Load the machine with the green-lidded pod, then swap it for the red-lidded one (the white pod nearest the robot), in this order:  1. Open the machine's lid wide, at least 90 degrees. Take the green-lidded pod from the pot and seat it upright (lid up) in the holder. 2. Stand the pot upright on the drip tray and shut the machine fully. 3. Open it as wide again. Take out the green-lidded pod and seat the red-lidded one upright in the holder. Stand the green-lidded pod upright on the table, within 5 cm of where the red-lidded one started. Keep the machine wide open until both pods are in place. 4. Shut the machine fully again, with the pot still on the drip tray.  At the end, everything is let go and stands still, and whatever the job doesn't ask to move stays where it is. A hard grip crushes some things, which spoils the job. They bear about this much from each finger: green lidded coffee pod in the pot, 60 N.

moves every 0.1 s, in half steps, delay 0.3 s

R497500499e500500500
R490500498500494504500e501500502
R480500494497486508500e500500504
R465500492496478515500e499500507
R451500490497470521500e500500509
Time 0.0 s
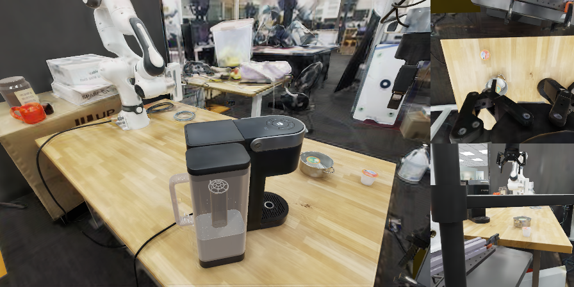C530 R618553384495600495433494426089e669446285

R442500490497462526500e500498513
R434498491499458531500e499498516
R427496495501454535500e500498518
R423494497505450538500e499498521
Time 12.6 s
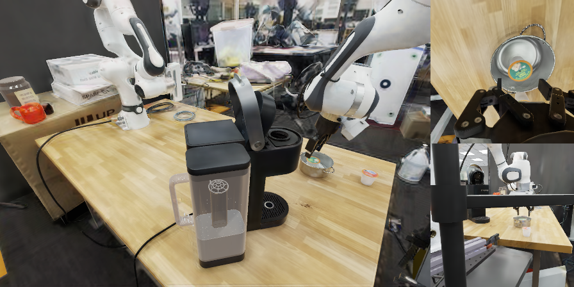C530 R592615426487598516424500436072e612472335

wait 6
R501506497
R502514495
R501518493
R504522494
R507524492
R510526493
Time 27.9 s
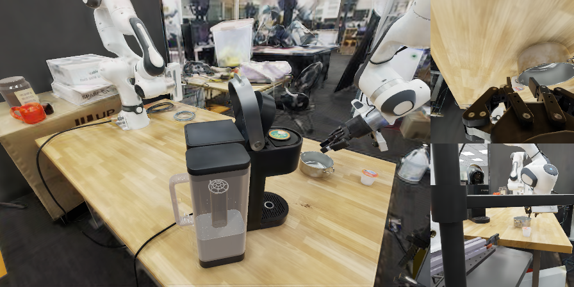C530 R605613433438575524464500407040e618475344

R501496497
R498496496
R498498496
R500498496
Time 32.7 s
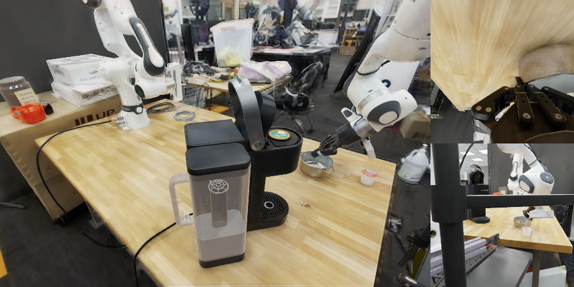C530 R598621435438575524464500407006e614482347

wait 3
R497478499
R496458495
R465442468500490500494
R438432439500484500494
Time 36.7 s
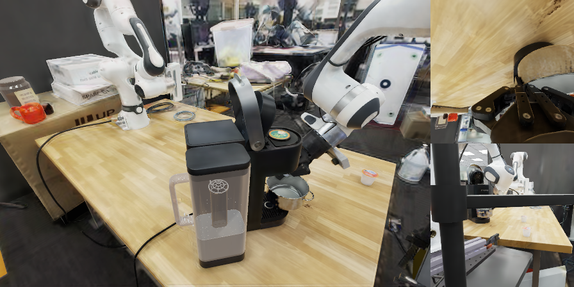C530 R547608384434575493510500400006e610466322

R482502500
R471506498
R471506498
R468512498
R469514499
R471514500
R472514502
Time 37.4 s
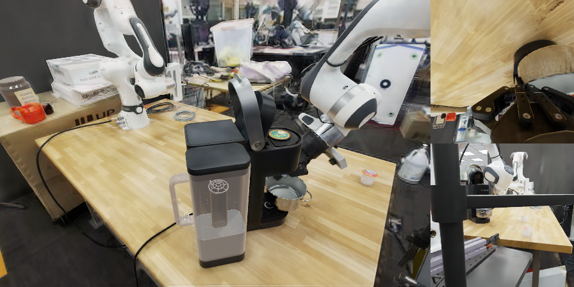C530 R545608384434575493511500401006e609466322

R474514501
R477516502
R480514500
R484512503
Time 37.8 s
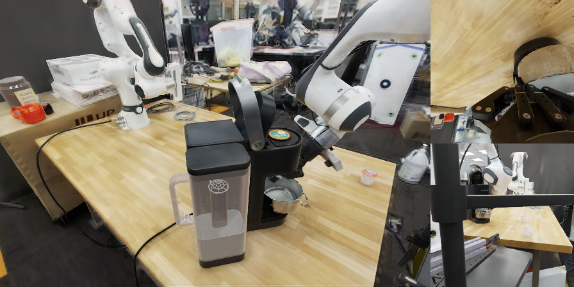C530 R542610383434575492512501401006e607468322

R488510503
R488506503
R490504502
R490504502
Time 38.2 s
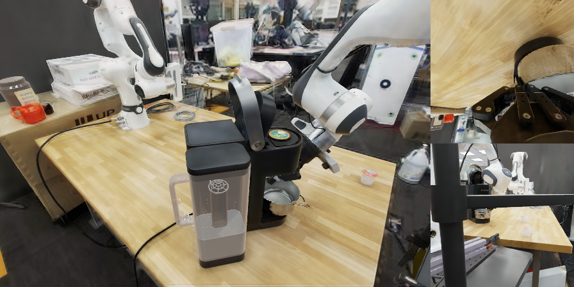C530 R540612383434575492512500401006e605469322

R490502502
R490502502
R492502502
R496502502498502501526
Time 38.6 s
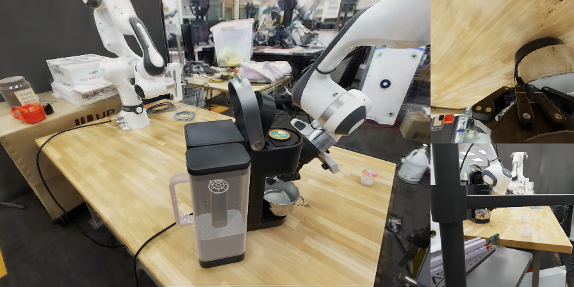C530 R540613383434575493511500401006e605470322

R499502503500502500526
R502500504500502500525
R504500503500500500514
hold
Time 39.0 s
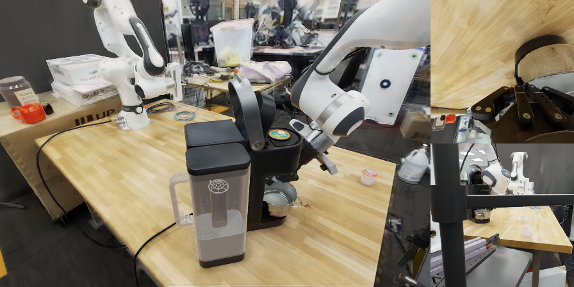C530 R539613383434575493510500400013e604470322

hold
hold
hold
hold
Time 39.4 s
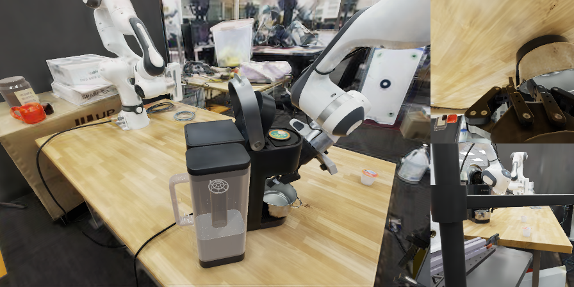C530 R539613384434575494509500400032e604470323

hold
hold
hold
hold
hold
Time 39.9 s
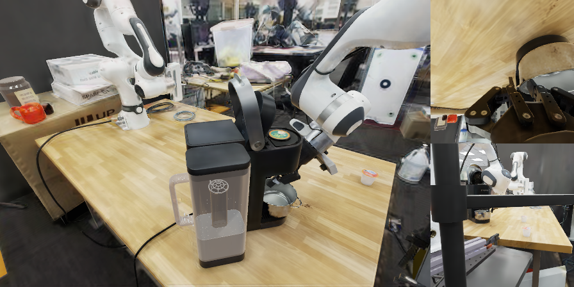C530 R539613384434575494509500400032e605470323

hold
hold
R525472501
R551444505
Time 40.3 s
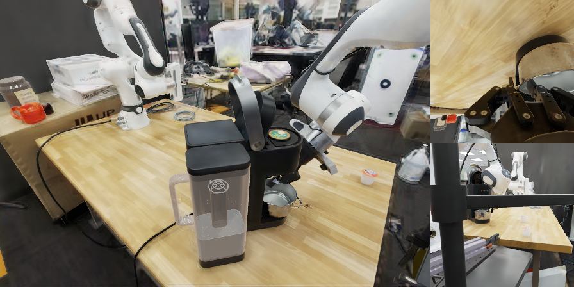C530 R539613383434575494509500400032e605470323

R581400504500500500500
R603360498499502498500
R610328484499504494500
R607314469499504489500
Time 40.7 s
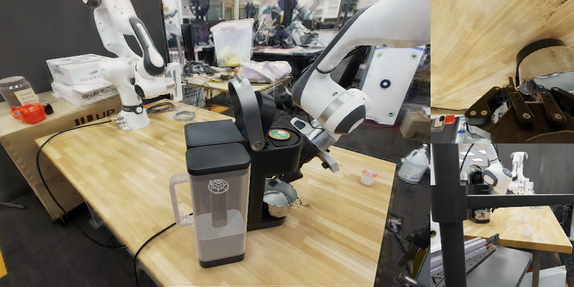C530 R541612384435576493511500401032e605470323

R596320455498502487500
R585334446498502487500
R578352445498502487500
R576366446499502489500
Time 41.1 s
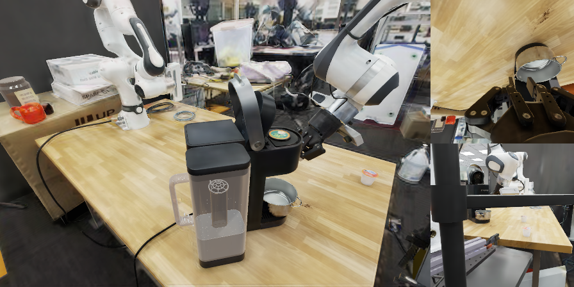C530 R557592388441581493513501401032e624456317

R573368448498502487500
R573366452500504487500
R560348449500502482468
R550332443498500477468
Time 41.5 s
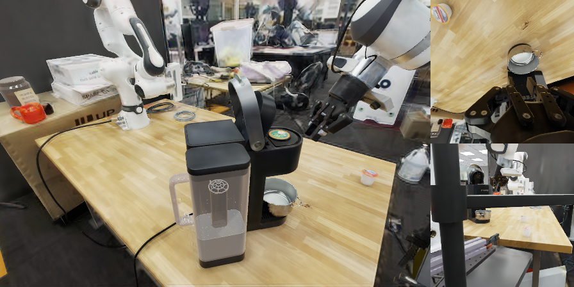C530 R568571385450586494515502401032e649446307

R502336439497500475472
R457344443499500474482
R403380449497500475493
R369412456496500473500
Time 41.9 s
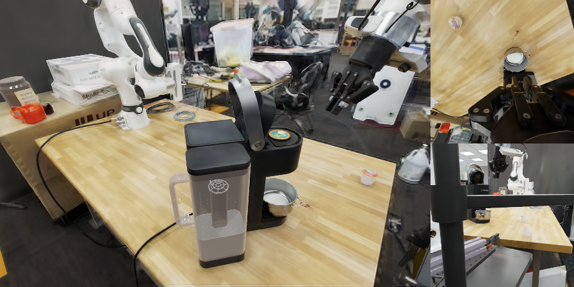C530 R576549381460591496517503401013e667445296

R345442463496500473500
R332458471495502471500
R323468476495502471500
R320470479495504471500
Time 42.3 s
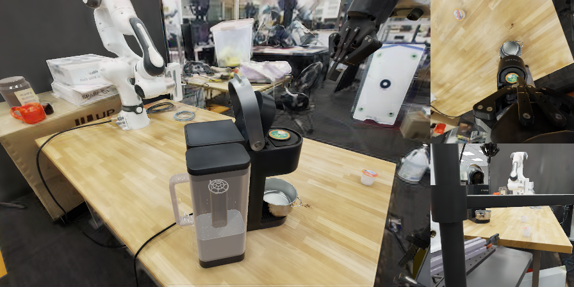C530 R566529374467595498518504402000e669445290

R318470480495504471500
R318468480497504470500
R320468479498504472500
R321470481499504474500
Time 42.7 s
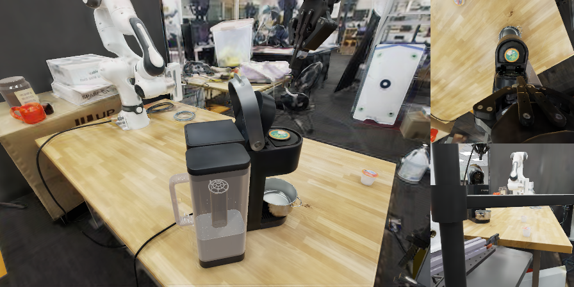C530 R539521367479598499520503402000e650445298

R332482482499504474500
R345492485499504474500
R381526492500504480500
R410548501501504488500
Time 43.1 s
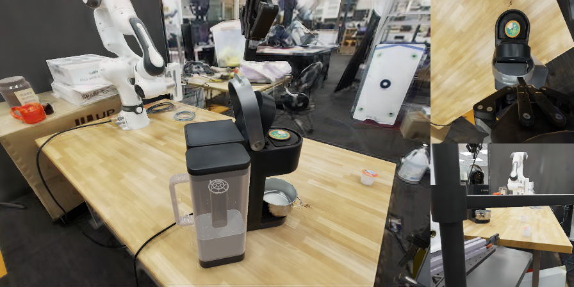C530 R514515363490599500520502402000e628451307

R455564503499504494500
R496578500499504494500
R513580500498504496500
R522582499
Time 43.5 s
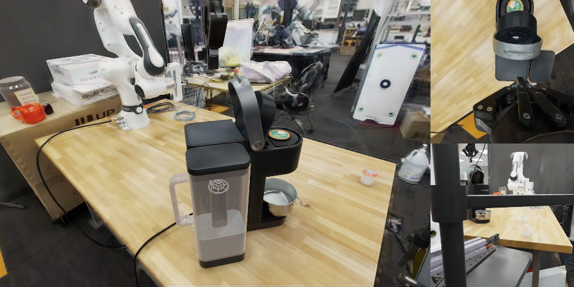C530 R498520361498600500520501402000e609462313

R522560496
R522534490
R520510486
R517498485
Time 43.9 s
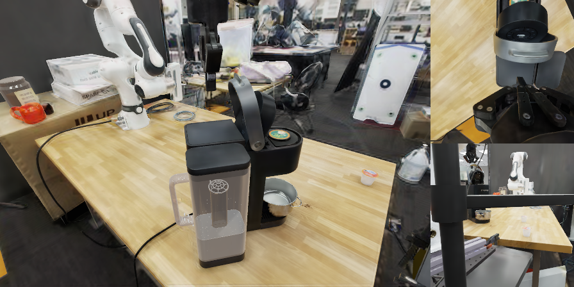C530 R497532363500600500519500402000e607464314

R516496486
R514498487
R510502489
R506504490
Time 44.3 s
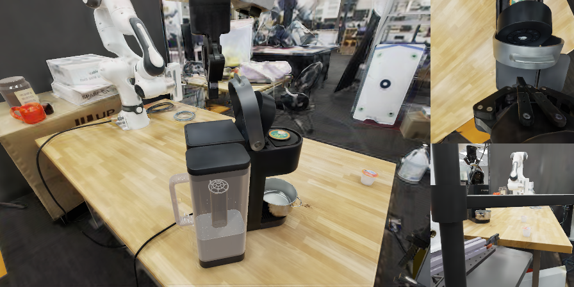C530 R498534363500600500519500402000e608464314

R501504493
R497504495
R496502497
R495500498
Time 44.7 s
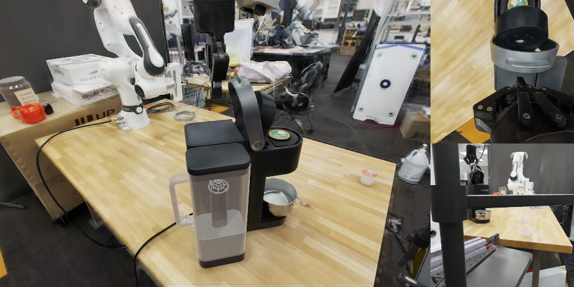C530 R500534362500600500519500402000e610462313

R496498500
R496498500
R496498500
hold
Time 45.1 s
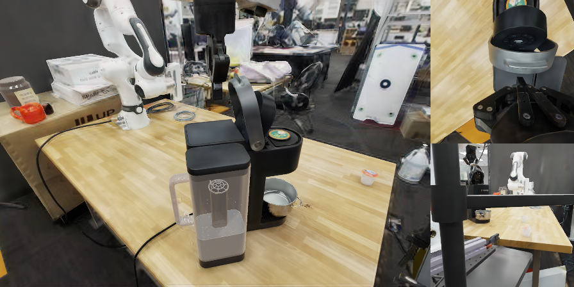C530 R500535362500600500519500402000e610462313

hold
hold
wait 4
R512496503
R527490505
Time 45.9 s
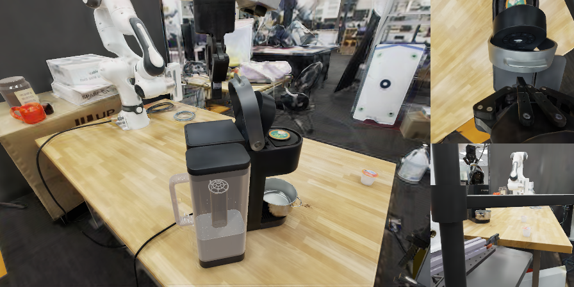C530 R500534361500600500518500402000e610462312

R545482510499500503500
R562476510499500507500
R585476511496498515500
R602478509495496522500
R616488507493494528500
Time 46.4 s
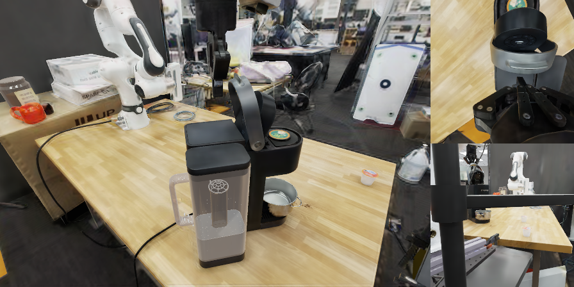C530 R501533363499600500517500401000e612461312

R631498506494494529500
R643512508496494533500
R647526506495494536500
R646542504496494537500
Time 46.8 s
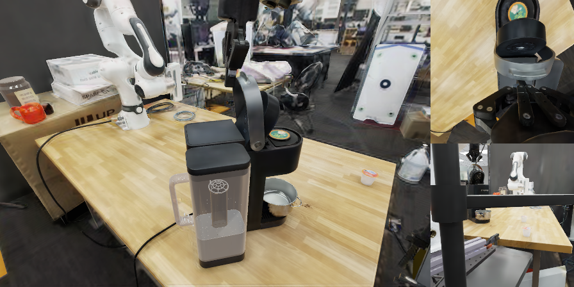C530 R507529365489599498516500401000e621455310

R640554500495494540500
R627562497496494539500
R615566494496494539500
R600564491497494537500
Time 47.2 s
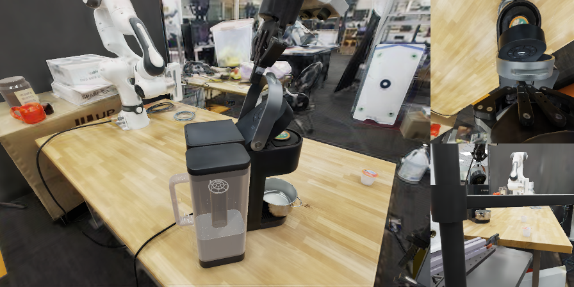C530 R523529369467594493515499401000e640447304

R586562490499494536500
R574560489500494533500
R566560491503494534500
R557556489503494530500
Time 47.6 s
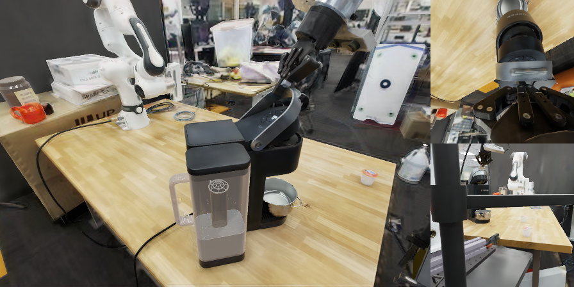C530 R536537371448585489515497401000e651445300

R550554489504494527500
R535536490506494517500
R522518490507494510500
R510506489506494504500
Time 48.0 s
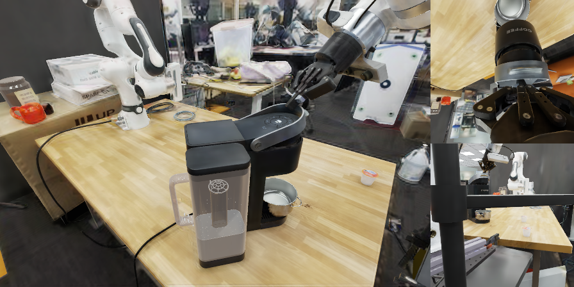C530 R544545372436576487515497401000e655445300

R503498488508494503500
R503498488507494501500
R504498489507494501500
R505498491505496502500
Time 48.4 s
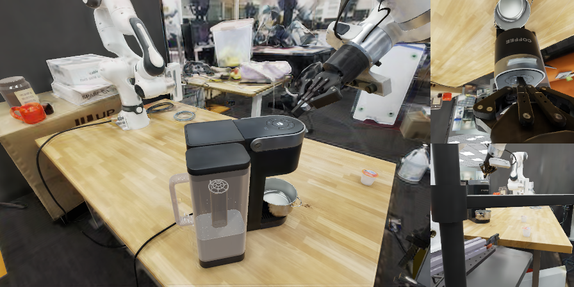C530 R547549372431572487516497401000e656445301

R506500493
R505500496
hold
hold
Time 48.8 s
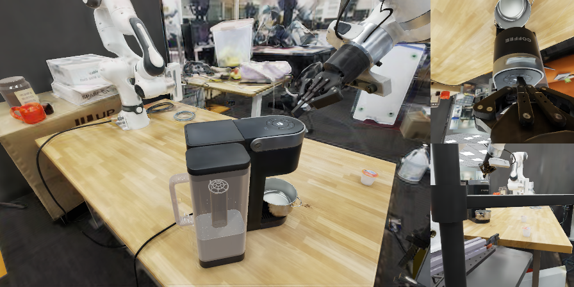C530 R547549371431572487518499402000e657445301

hold
hold
hold
R528502507
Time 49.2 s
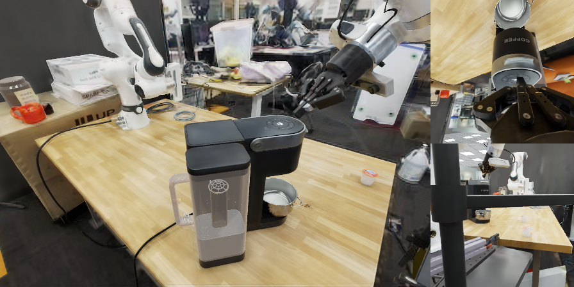C530 R548549370431571487518500402000e658445300

R557504513
R584528518
R603552517
R571570506
R532580494
R487568486496496502500
R462562489496496500500
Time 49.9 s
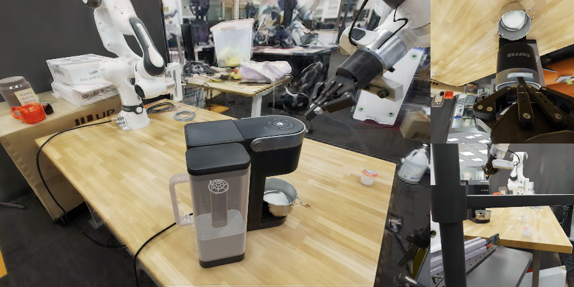C530 R558554374431572490516501401000e660445300

R458544496
R462528505
R473502513
R481484516
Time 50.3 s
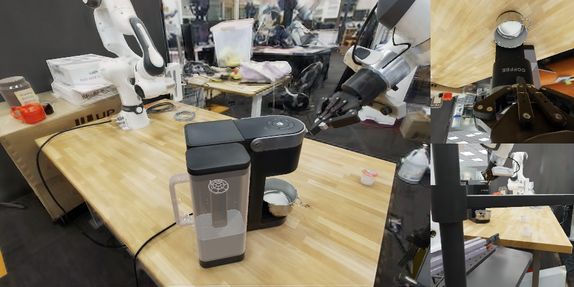C530 R560563371430570488517500401000e657445302

R487464515501498497500
R493450512500500496500
R492432506500500491500
R491416504498502487500
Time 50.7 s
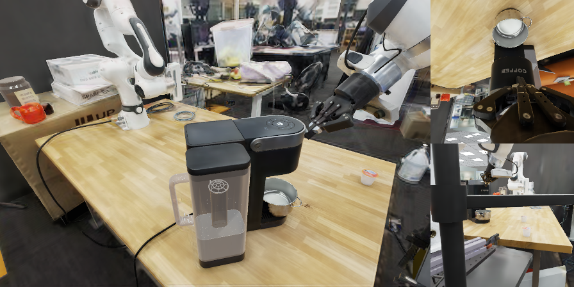C530 R556564371430570488518501402000e654445303

R483406501499502485500
R478402500500502482500
R478416500500502482500
R481436498500504482500
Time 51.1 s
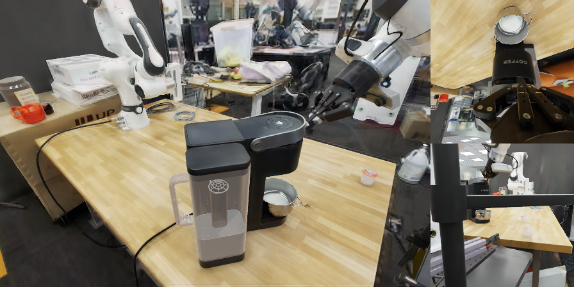C530 R556558371433573487519501402000e657445302

R491464500498504486500
R498486501495502489500
R504500503494502492500
R508504503494502492500
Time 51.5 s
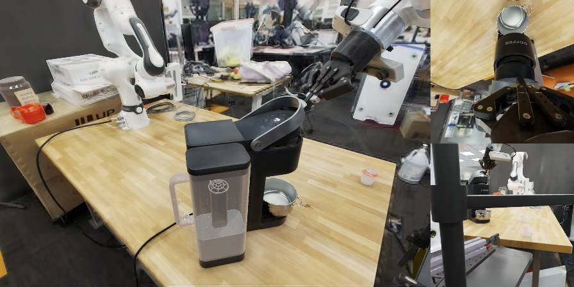C530 R552544371438578490519503402000e663445297

R507504501494500492500
R505504502494500492500
R503504501495500494500
hold
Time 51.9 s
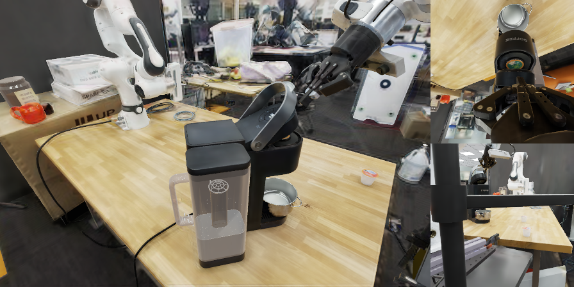C530 R551542371438578491518503402000e663445296

R497502504
R497504504
R497504504
hold
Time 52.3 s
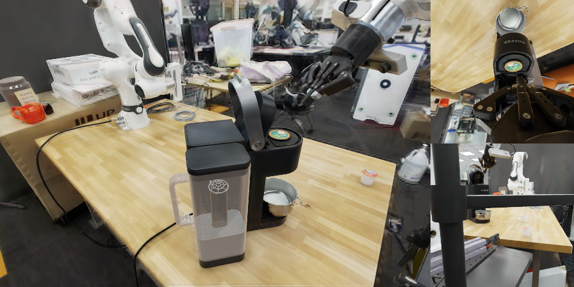C530 R552542371440580490518501402000e663445296

hold
hold
hold
hold
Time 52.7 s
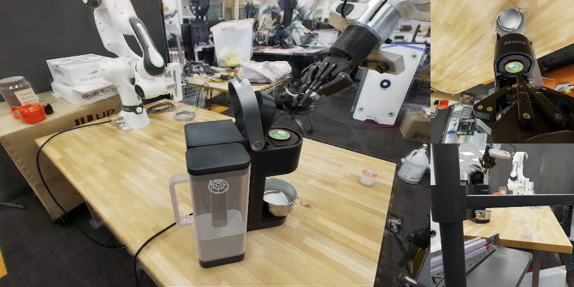C530 R552543371441580489518500402000e662445297

R491506495502500490540
R480514494504500480540
R466526494506500466540
R455536495507500459540
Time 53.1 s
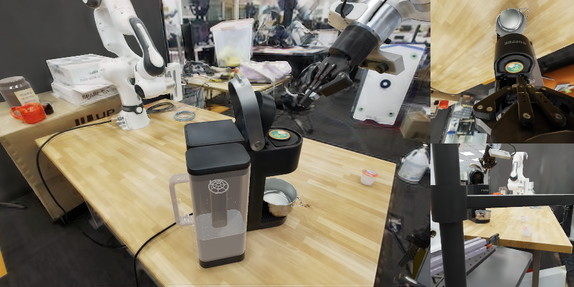C530 R552543371442580489518500402002e661445297

R449544495509502454540
R446546499508502452535
R448546502508502452525
R450546506508502452515
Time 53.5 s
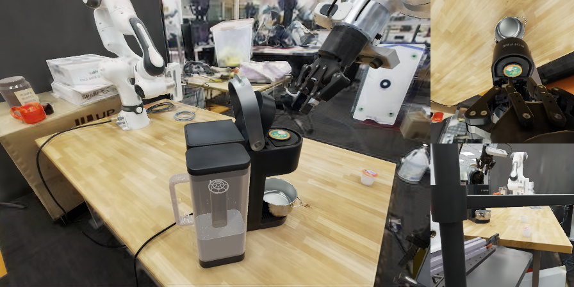C530 R549545369453588491519500402033e657444297

R458544509506502462505
R464542508503504474500
R473534508502502486500
R483528506501502493500
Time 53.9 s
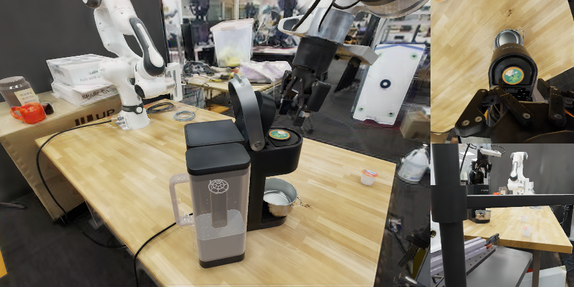C530 R543552368476597496519500402068e646445301

R487522502
R490518498
R490516498
R488516497
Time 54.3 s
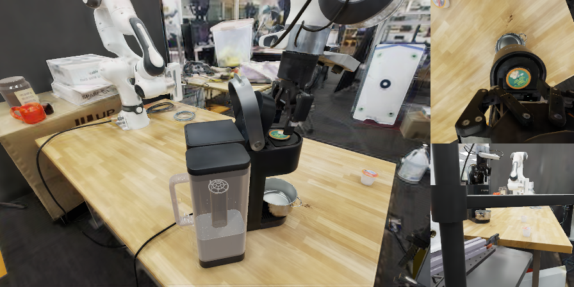C530 R539559369488599497518500402067e637448306

R488516497
R486514498
R487510500
R485506501
